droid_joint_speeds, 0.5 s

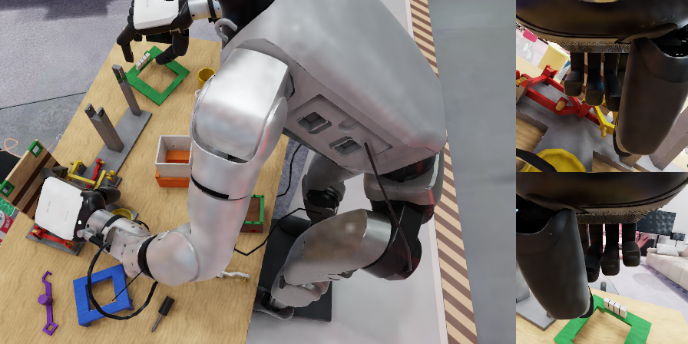R joints -50 -105 65 -24 -4 25 -57, 291 -209 282, 30 14 -94, 89 32 34, 46, tips 6 83 207, -10 180 199, -14 79 131, -32 79 122, -51 87 115. L joints -56 34 -23 43 23 -28 28, 341 72 221, 8 -87 -48, -93 10 -35, 68, tips -51 -74 188, -71 -196 182, -50 -79 119, -66 -78 108, -83 -83 96. Camera -54 359 879, 8 -48 -87, -99 -17 0

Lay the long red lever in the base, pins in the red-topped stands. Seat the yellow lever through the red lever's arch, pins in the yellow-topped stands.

[0.00, 0.00, 0.00, 0.00, 0.00, 0.00, 0.00, 0.50, 0.000, 0.000, 0.000, 0.000, 0.000, 0.000, 0.000, 0.000, 0.000, 0.000, 0.000, 0.000, 0.000, 0.000, 0.000, 0.00, 0.00, 0.00, 0.00, 0.00, 0.00, -0.01, 0.32, 0.000, 0.000, 0.000, 0.000, 0.000, 0.000, 0.000, 0.000, 0.000, 0.000, 0.000, 0.000, 0.000, 0.000, 0.000]
